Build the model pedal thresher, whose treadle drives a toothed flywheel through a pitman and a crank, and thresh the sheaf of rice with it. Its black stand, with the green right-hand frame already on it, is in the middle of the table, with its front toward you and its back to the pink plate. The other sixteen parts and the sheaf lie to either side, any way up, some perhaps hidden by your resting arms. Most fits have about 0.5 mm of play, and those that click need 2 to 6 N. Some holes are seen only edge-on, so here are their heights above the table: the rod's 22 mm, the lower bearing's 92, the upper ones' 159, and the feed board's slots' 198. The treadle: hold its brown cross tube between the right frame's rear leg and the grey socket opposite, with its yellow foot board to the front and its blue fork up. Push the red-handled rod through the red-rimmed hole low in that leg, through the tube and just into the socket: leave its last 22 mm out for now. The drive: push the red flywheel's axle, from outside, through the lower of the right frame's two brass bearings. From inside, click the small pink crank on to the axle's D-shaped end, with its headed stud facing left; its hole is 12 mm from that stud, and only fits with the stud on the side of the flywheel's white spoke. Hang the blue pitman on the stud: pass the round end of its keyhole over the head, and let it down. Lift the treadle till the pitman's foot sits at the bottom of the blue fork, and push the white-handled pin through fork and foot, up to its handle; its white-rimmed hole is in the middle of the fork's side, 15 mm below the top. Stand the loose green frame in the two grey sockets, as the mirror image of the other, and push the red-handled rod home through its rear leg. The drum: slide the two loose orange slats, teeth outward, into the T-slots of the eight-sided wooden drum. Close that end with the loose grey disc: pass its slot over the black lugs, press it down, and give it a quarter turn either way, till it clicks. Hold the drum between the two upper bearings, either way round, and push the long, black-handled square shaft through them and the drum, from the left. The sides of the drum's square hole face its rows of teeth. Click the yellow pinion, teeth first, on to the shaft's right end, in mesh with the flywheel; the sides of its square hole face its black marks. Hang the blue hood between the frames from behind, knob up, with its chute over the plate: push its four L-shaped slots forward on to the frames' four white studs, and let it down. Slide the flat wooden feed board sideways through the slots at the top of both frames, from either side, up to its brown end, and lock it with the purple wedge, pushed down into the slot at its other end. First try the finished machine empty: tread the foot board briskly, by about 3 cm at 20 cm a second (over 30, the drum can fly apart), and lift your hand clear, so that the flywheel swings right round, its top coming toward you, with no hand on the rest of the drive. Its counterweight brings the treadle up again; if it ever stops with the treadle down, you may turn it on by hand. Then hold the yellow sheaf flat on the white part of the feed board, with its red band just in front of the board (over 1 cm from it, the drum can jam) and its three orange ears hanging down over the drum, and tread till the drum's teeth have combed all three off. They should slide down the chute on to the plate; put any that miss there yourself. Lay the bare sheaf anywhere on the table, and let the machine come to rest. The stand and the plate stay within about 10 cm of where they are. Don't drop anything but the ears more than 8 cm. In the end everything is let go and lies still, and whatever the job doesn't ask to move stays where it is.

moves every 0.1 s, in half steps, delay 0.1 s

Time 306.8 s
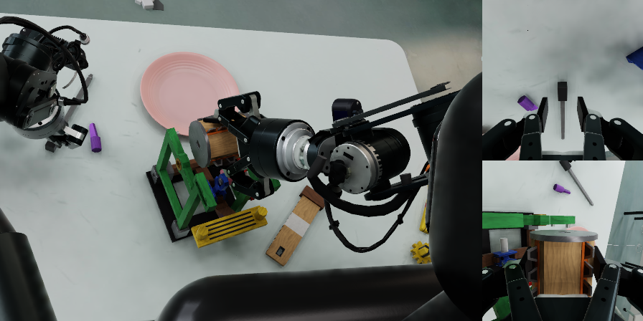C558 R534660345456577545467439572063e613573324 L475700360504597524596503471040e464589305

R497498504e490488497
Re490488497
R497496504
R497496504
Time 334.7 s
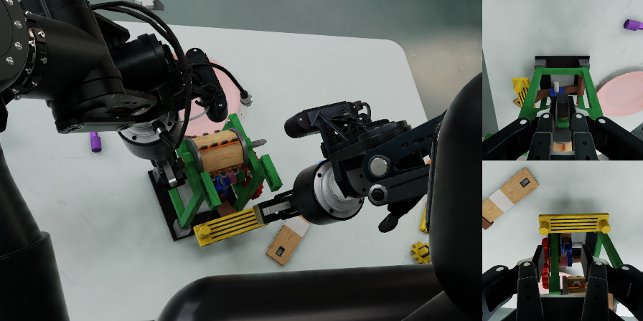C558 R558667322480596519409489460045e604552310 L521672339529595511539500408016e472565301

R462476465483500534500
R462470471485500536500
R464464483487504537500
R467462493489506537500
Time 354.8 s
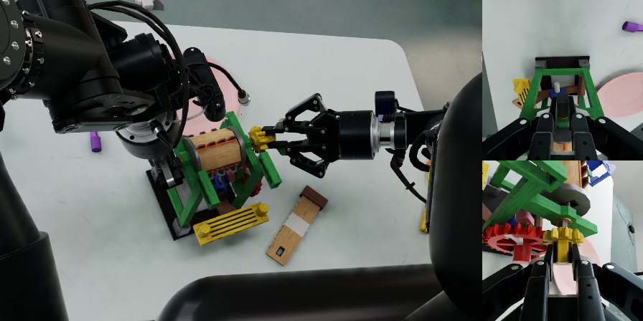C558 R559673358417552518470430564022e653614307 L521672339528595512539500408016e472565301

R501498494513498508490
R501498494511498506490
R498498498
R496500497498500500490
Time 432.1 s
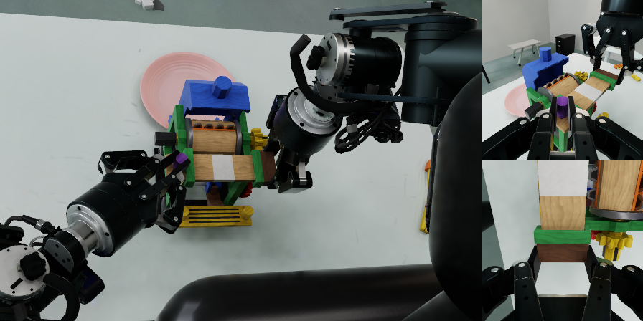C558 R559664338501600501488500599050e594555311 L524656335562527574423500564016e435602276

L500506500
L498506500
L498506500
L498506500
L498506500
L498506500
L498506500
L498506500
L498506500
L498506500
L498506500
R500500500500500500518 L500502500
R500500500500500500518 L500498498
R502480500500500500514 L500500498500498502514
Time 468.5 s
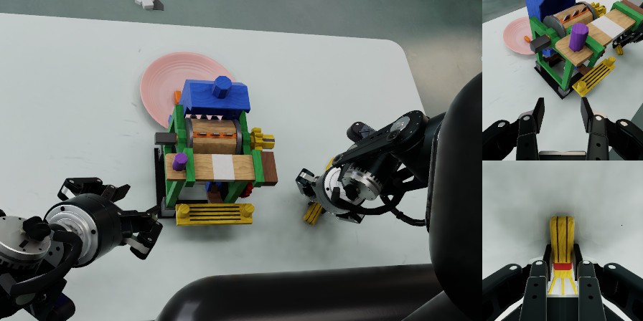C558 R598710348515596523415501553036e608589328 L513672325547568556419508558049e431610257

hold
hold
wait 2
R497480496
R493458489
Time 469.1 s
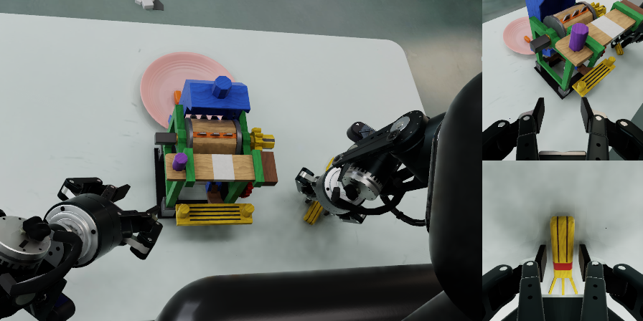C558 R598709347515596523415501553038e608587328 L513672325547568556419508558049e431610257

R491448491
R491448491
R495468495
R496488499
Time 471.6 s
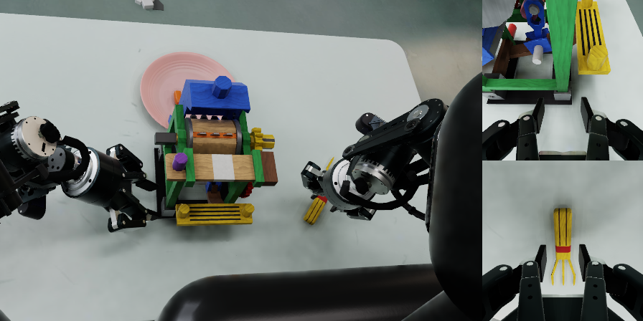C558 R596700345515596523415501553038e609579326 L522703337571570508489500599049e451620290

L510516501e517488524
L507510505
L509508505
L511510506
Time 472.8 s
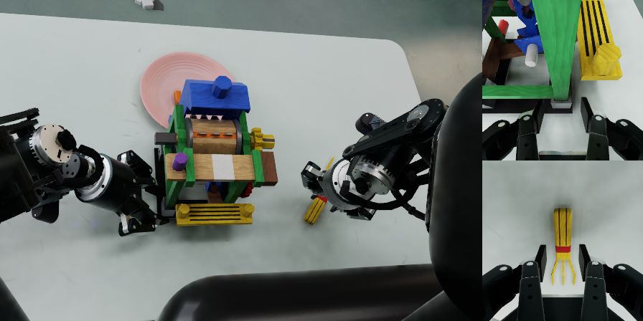C558 R596700345515596523415501553038e609579326 L526707337570571507489500599049e456619295

hold
L500500502500502500460
L500500500500502500460
L500500498500500500473
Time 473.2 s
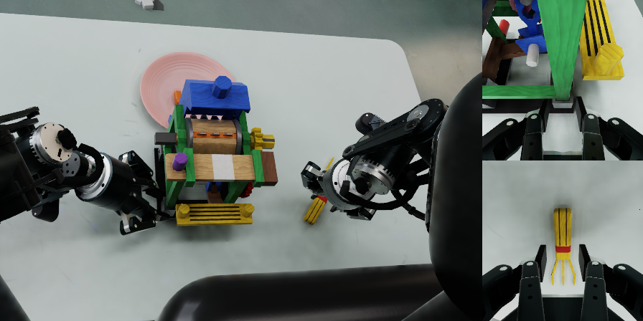C558 R596700345515596523415501553038e609579326 L526707337570571507490500599025e456619295

L500500498500500500486
L500500500500500500485
L500500500500500500485
L512500502
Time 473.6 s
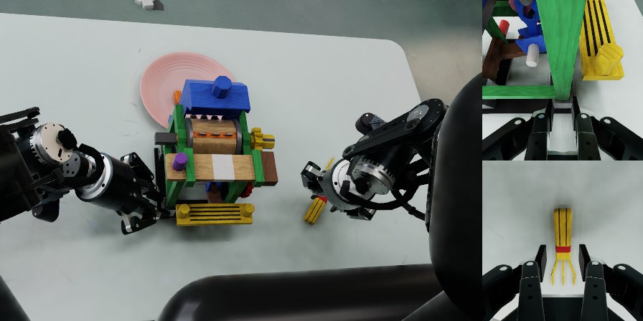C558 R596700345515596523415501553038e609579326 L526707337570571507489500599025e456619295

L524500503
L522500501
L520498499
L520498499e514492514
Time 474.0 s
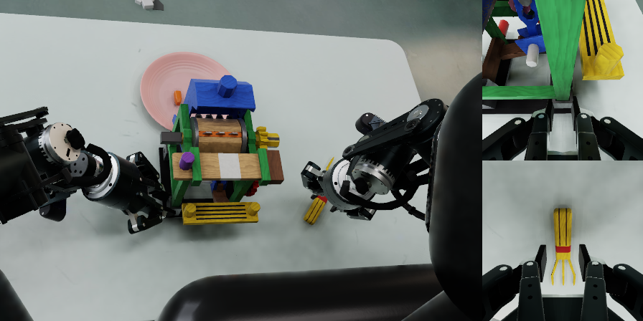C558 R596700345515596523415501553038e609579326 L528707338570571508489500599025e457619296

L524498499e518490519
L518498498
L516498498
L518498498
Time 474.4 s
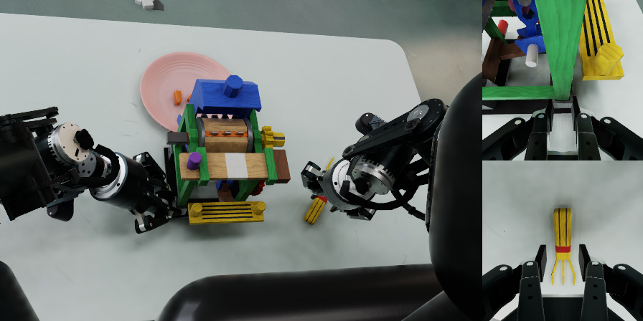C558 R596700345515596523415501553038e609579326 L531707338570571508489500599025e459618298

L522498499
L522498499
L516498500e513494510
L510498499e509494509
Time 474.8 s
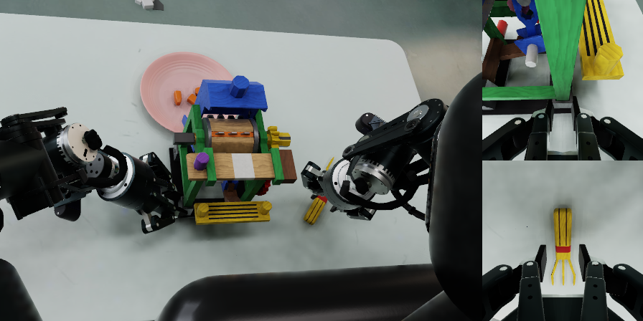C558 R596700345515596523415501553038e609579326 L534707338570571508489500599025e460618299

L504498499
L504498499
L504498499
L504498499
L504498499
L504498499
L504498499
hold
L502500500500502498518
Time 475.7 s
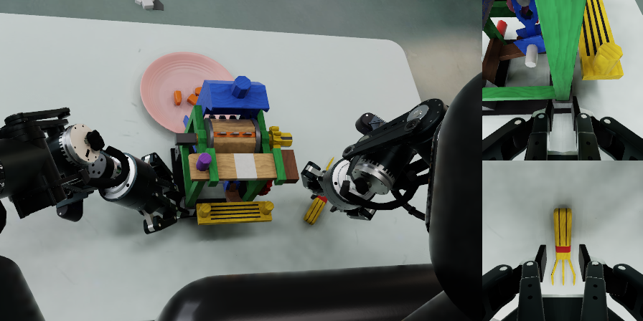C558 R596700345515596523415501553038e609579326 L534707338570571508489500599025e461617299

L502500500500502498518
L498502502500498500514
L496502503
L496502501
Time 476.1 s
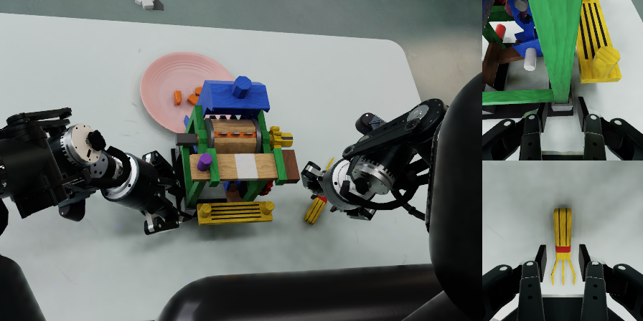C558 R596700345515596523415501553038e609579326 L535707338571570507490500599041e461617299

L496502501
L496502501
L482486498
L468470498
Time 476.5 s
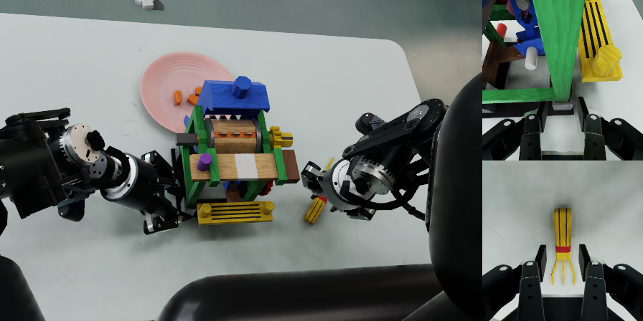C558 R596700345515596523415501553038e609579326 L534706338571570507490500599041e460616299

L462462499
L462462499
L478478499
L492492501e499486504
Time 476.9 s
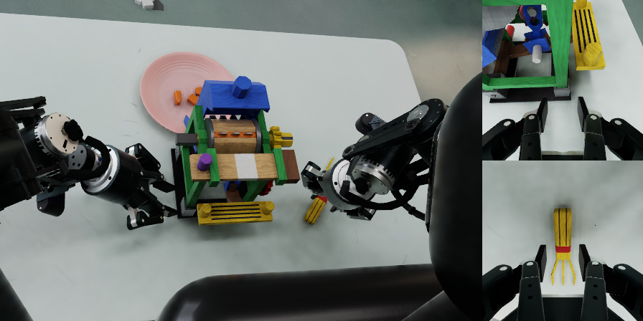C558 R596700345515596523415501553038e609579326 L527700338570571508489500599041e455611297

Le505492507
hold
hold
hold
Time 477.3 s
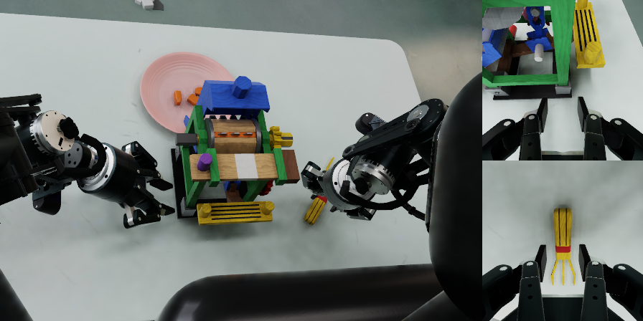C558 R596700345515596523415501553038e609579326 L527700338571571508489500599041e455610298

hold
hold
hold
hold
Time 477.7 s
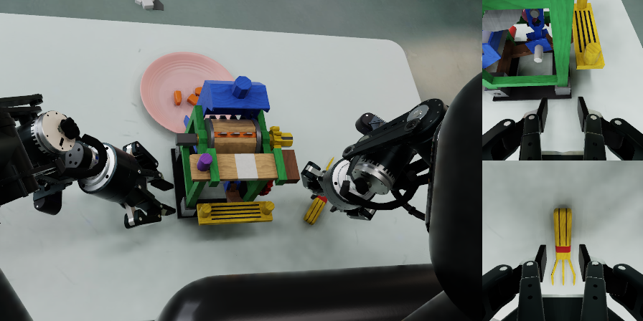C558 R596700345515596523415501553038e609579326 L527700338571570508489500599041e455610298

hold
hold
hold
hold
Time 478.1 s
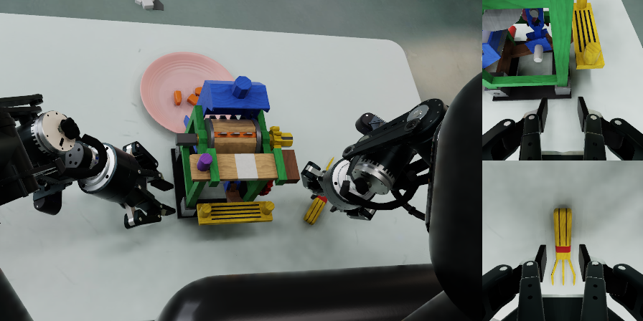C558 R596700345515596523415501553038e609579326 L527700337570571508489500599041e455610298

hold
hold
hold
hold
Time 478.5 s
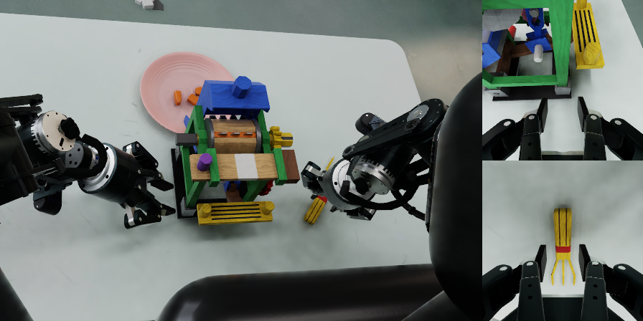C558 R596700345515596523415501553038e609579326 L527700337570571508489500599041e455610298

done
